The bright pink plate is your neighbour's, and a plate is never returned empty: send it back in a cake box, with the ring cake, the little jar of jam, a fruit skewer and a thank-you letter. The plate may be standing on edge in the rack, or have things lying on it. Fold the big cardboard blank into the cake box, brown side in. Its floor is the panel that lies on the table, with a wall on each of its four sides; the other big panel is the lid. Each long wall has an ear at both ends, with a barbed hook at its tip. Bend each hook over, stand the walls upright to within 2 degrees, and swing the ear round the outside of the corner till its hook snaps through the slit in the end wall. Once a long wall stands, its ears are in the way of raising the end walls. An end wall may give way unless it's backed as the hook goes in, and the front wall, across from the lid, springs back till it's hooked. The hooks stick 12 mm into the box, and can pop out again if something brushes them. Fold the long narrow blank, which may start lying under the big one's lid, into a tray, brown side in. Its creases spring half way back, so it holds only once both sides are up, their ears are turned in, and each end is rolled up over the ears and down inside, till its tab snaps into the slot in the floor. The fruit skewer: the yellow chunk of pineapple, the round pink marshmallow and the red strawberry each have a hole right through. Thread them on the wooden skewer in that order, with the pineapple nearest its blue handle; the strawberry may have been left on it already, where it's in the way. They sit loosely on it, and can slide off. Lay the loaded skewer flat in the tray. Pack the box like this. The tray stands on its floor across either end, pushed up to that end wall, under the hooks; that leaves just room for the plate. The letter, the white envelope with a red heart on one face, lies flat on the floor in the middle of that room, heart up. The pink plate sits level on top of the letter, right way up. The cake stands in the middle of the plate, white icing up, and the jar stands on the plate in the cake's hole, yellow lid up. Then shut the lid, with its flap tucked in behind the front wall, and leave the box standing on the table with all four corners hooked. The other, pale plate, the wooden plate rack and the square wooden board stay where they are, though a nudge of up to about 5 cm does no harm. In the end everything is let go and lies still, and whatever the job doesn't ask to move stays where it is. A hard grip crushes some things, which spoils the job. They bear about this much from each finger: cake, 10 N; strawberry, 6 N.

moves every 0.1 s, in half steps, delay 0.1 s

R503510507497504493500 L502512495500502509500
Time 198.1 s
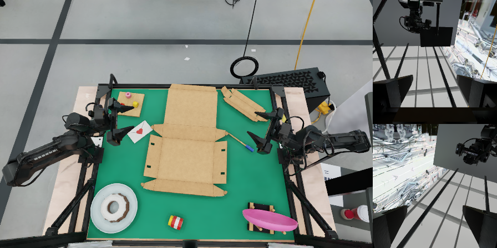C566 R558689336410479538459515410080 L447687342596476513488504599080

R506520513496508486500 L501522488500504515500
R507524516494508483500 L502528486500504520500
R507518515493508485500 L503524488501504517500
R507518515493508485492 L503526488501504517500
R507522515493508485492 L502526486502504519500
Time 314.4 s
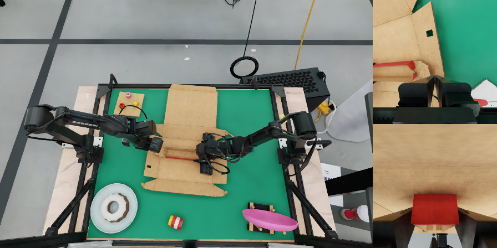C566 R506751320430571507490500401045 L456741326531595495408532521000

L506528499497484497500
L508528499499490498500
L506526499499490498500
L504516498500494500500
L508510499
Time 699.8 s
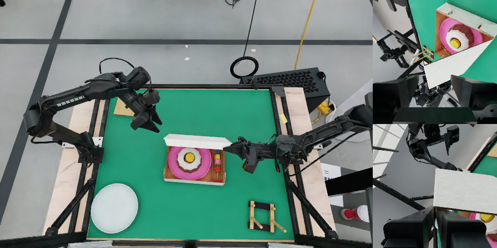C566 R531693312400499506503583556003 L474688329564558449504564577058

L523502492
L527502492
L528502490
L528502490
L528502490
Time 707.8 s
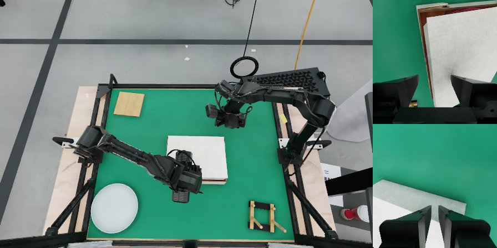C566 R531732351460588473591540496009 L500726293535592515508481598058

R473508499492500488500
R471508500492502486500
R472508497489502485500
R477506497492502488500
R479506496496500495500
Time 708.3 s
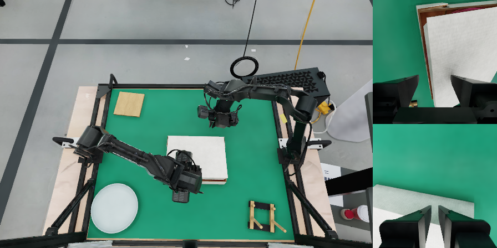C566 R525735350471589466596529493009 L500726293535592515508481598058

R476506495
R476506495
R478506495
R481504496
R481502497
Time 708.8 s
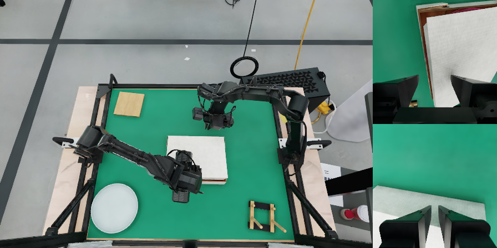C566 R520737349471589466596528493009 L500726293535592515508481598058

R484502498
R486502498
R486504498
R486502498
R488502499
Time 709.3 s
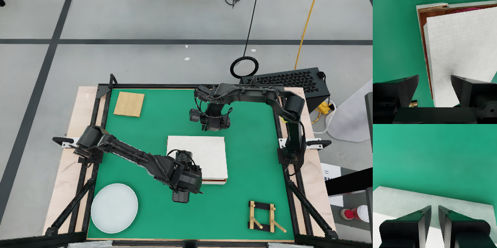C566 R517738348471589466596528493009 L500726293535592515508481598058

R491500500
R495498498501500502491
R498498495500500500491
R497500493
R497498493
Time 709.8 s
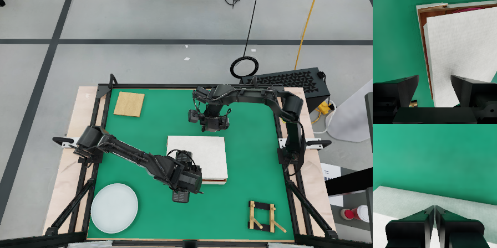C566 R516739347471589465596528493000 L500726293535592515508481598058

R497498493
R497498493
R497498493
R497500493
R497500493
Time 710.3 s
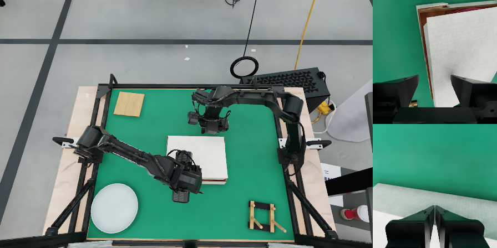C566 R516739344472589465596528493000 L500726293535592515508481598058

R498498495
hold
hold
R497498503
R497498503
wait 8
R498500490500498500500 L501500506500496500492
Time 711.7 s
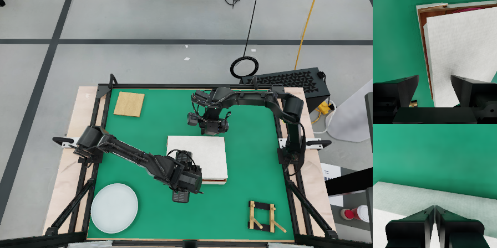C566 R515739344471589466596528493000 L500726293535592515508481598058

R494498481501494502500 L503498512500494500492
R491500475501492502500 L506498513500494500484
R493502475500490500500 L506496513500496500488
R495502485 L507494515500496500482
R499500492 L507494515499494498488
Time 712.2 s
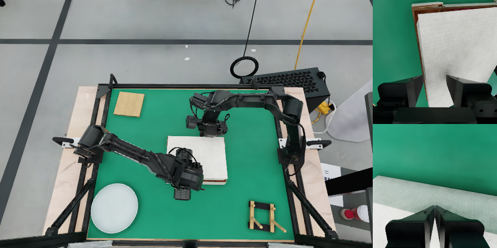C566 R513738340472590466596529497000 L501726295534593516504481598037

R500500496 L504496509499496498492
R500500496 L503498507500498500495
R500502496 L502506505506498499495
R500502496 L502514504511498500495
R500500496 L501520502513498499505
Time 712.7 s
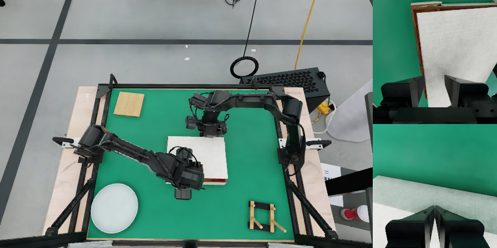C566 R513738340472590466596529497000 L501726295535592519503479598034

R500502496 L502520504513498499500
L502510505507498501500
L502510505507498501500
L502512505508498499500
L502514504508498499500
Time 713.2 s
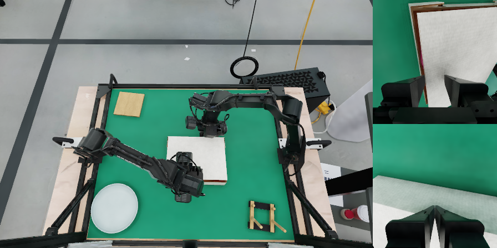C566 R513738340472590466596529497000 L501729295535590525503472596034

L501512506509498500500
L501510506507498501500
L502510505506498499500
L502508505506500499500
R500500500 L501504502494500501514
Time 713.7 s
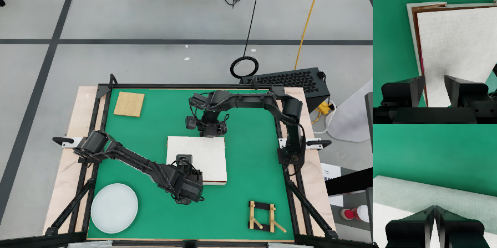C566 R513738340472590466596529498000 L501732294535589530503467594034

R502500504 L502502499480498500500
R501502506 L502498495476498500496
R501500506 L500494491484502498490
R501500506 L500496491487502499504
L501498493485500500510
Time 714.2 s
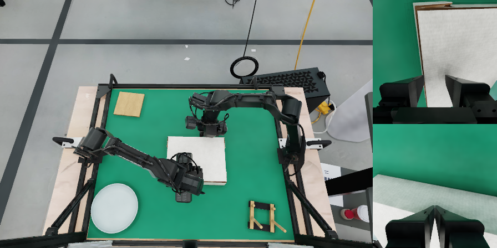C566 R513738340473589464596529498000 L501732294534592518502480598040

L500496491483500501507
L501496488484500498500
L501496488487500499500
L501498493491502500500
hold
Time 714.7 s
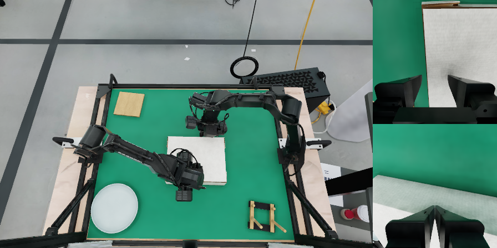C566 R513738340473589464596529498000 L501732292534594507501492600047

hold
L499496498
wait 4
L501502497503498501510
L502502495504498498510
L501504493504500498506
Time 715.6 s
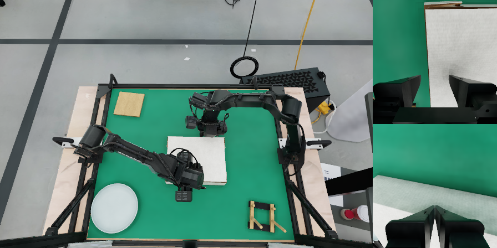C566 R513738340473589464596529498000 L501733291534594508502491600056

L500506496
L499508498510500502500
L498510501518500501500
L500508500522500499500
L500510500520498500500
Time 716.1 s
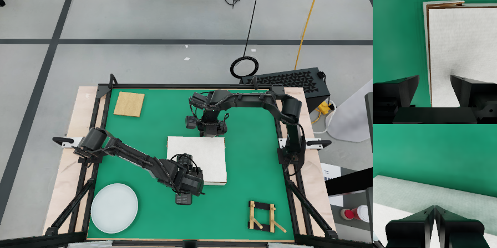C566 R513738340473589464596529498000 L501734291535592517502481598056

L498512501522498501500
L499510503520500500500
L498510501512500501500
L500512500
L500514500
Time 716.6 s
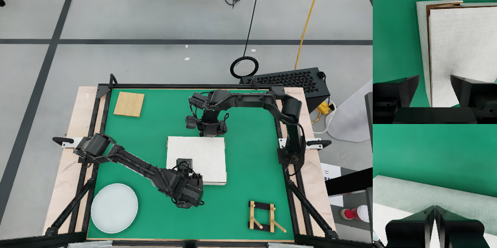C566 R513738340473589464596529498000 L501735291535589529502469595057

L498514501
L498512501
L500512500
L500500500
L500500500
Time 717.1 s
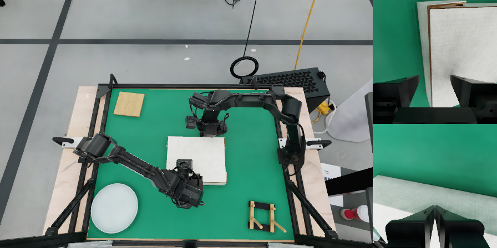C566 R513738340473589464596529498000 L501737291535589529502469595057

hold
hold
hold
R501500497 L500502504500500500487
R499500494 L501500506502500499487
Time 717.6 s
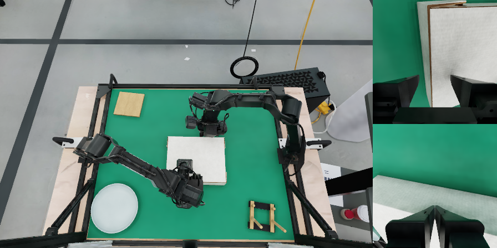C566 R514738340473589464596528498000 L502736291535589529501468595053

R499500494 L499500507503500501492
R499500494 L499500507
L499500507503502501487
L498498510504500498487
L497500508503500501491
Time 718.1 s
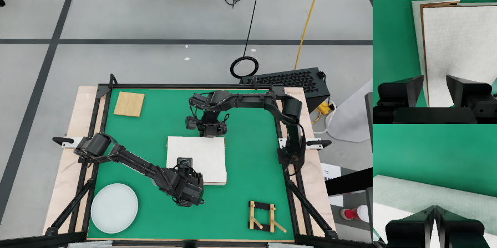C566 R514739340473590465596529498000 L502736293536589530502467594036

L498502510
L500500509
L499500507
L499500507503500501507
L498502505
L499502507
L499500507
L499502507
L499502507
R501494508 L500502504502498499514
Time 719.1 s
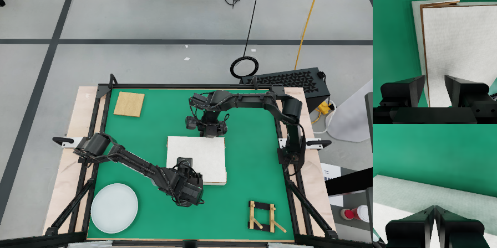C566 R514739340473590465596529498000 L502736293535589529502468595035

R503488521 L500502500502498499505
R502484523 L497500499
R512486521 L500498496500500500504
R519484513 L499500494500500500506
R525484511 L501500493
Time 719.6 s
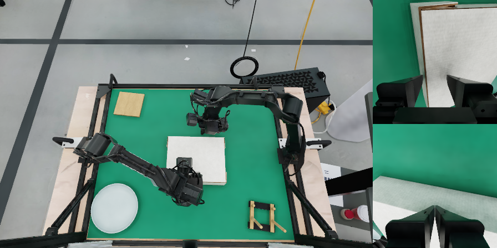C566 R516735343473589464596528498000 L501736293534588532502466594047

R525484511 L501498493
R525484511 L502496495
R515490509 L501498497
R513490505502502499514 L501486497499500498506
R517490503502502499513 L499476498497500499506
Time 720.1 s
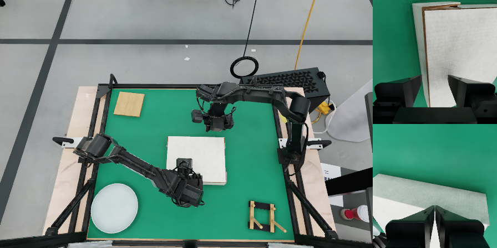C566 R520732345473589464596529498002 L501736293534588532502465594049

R519488504500500500510 L499468498
R520490506 L499466498
R516490506 L499470498
R519490504502500499514 L493474499497502497500
R521488504502500499514 L485476500492502497500
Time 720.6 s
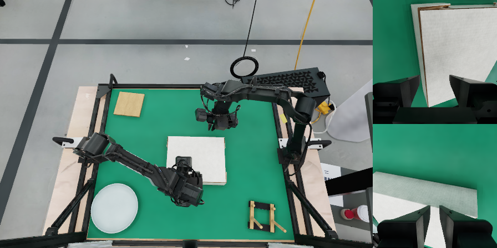C566 R525729345473589464596528498017 L500729293534589531502467594053

R524486505500502500508 L480476500490500498500
R520488506 L484478498492500497500
R516490506501500502514 L481482502492500497512
R512492503502500499514 L476484500492502497512
R514492502502500499509 L474486501490500498507
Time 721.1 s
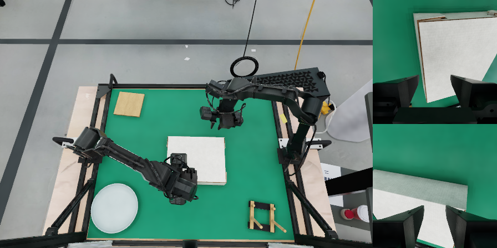C566 R529726345473589464596529498038 L495725293536590524502473596064

R515492504 L474484501489500496500
R515492504 L474486501489500496500
R513492505 L475486502492500497500
R511494504 L480488500495500498500
R511496504500500500514 L480488500492500497508
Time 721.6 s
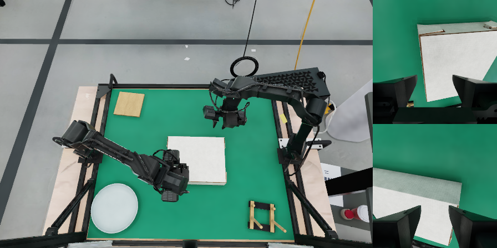C566 R533725345473589464596528498039 L488722294537591518502480598064

R511494504500500500514 L476488500489502496508
R512492503501500502508 L472488501489502496505
R512492503 L474486501492500497500
R513492505 L474486501492500497500
R513492505 L474486501490500498500
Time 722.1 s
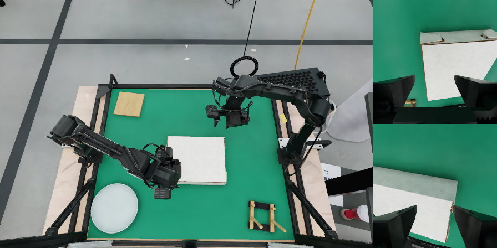C566 R535723346472589464596529498052 L482720295539591512502487599072

R512494503 L477490502492500497500
R512494503500502500514 L478488501492500497509
R512494503502502499514 L477488502492502497509
R511492504502500499508 L477490502492502497505
R510494502 L478490501492500497500
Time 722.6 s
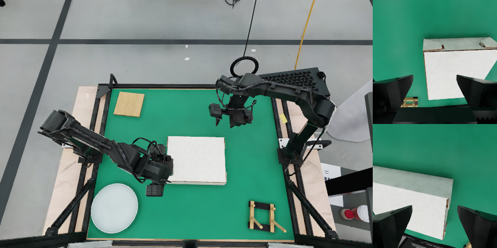C566 R538721346472589464596529498065 L476718295540591505502494600080

R510494502 L482490499492500497500
R509496505 L483490501495500498500
R509496505 L485492500495500498500
R508496503 L487492499
R506496504 L488492499495500498500
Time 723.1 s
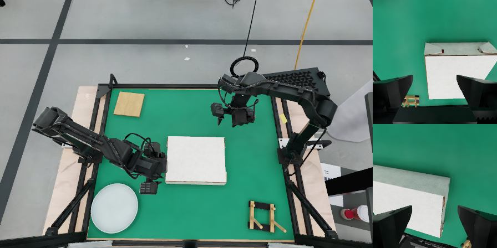C566 R540720346473589464596529498065 L471716296541591501502498600080

R506496504 L489492500
R503498503 L491494500495500498500
R505498502500502500514 L497496499
R508496503500502500514
R508494503500500500509 L502496499
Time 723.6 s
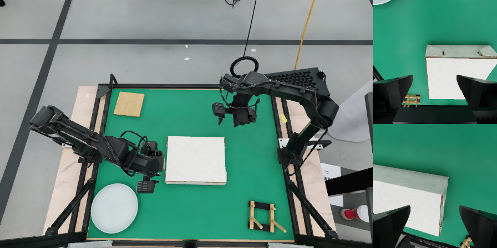C566 R542719346472589464596529498078 L470716296542591499502501600080

R508494503 L502496499
R508494503 L502496499
R508496503
R508496503
R508496503
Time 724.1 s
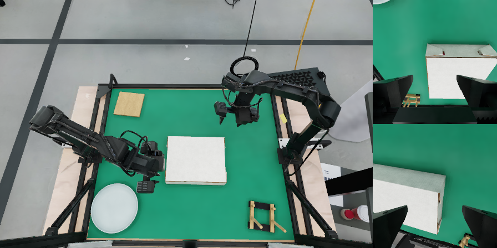C566 R544718346473589464596529498079 L470715296542591499502501600080

R508494503
R509494505
R509496505
R506498504
hold
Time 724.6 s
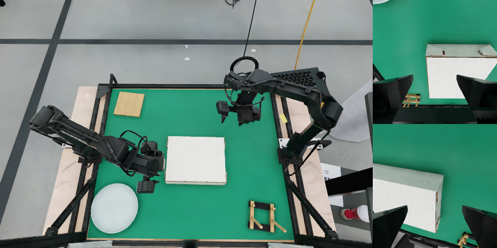C566 R546717347473589464596529498079 L470715296542591499502501600080

hold
hold
hold
hold
hold
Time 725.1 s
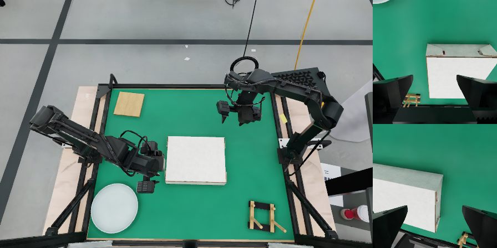C566 R546717347473589464596529498079 L470715296542591499502501600080

hold
hold
hold
hold
hold
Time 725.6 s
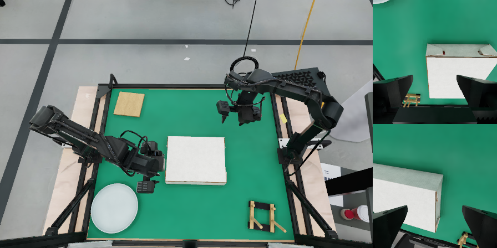C566 R546717347472589464596529498079 L470715296542591499502501600080

hold
hold
hold
hold
hold
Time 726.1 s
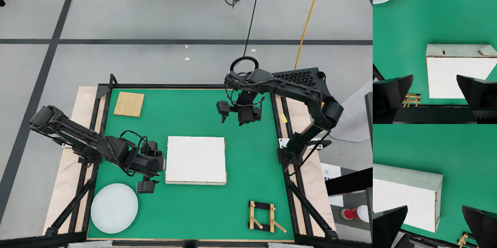C566 R546717347472589464596529498079 L470715296542591499502501600080

done
